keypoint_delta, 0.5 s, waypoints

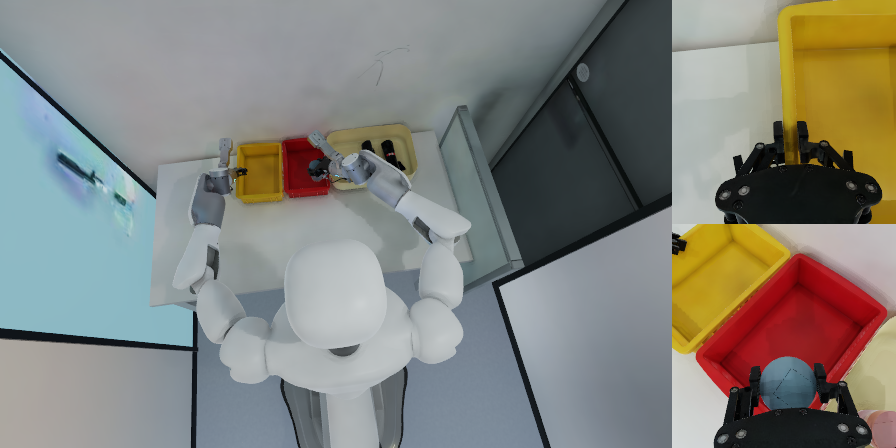R -89 1081 670, -55 68 49, 66 0 75, 49. L -407 1167 706, -5 76 65, 100 0 8, 12. Camera 1242, -1 93 38, 100 1 0

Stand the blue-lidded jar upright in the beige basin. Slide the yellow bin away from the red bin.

R524472527544498554495498485 L463482484490501499514501501
